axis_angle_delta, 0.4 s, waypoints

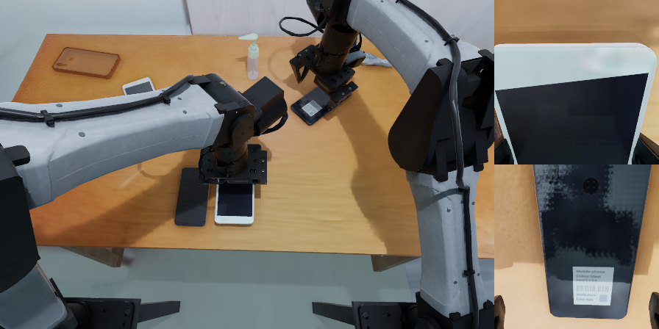R 482 -157 52, 6 3 -100, -76 -65 -6, 96. L 264 25 39, 4 -3 -100, -2 -100 3, 77. Camera 49 -1 554, 43 0 -90, 1 -100 0

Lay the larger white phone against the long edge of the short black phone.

right position: 0.0 0.0 0.0; rotation: -0.11 0.22 -0.97 0.1
left position: -0.2 0.2 -1.4; rotation: 0.71 0.71 0.00 2.0; gripper: 6.3
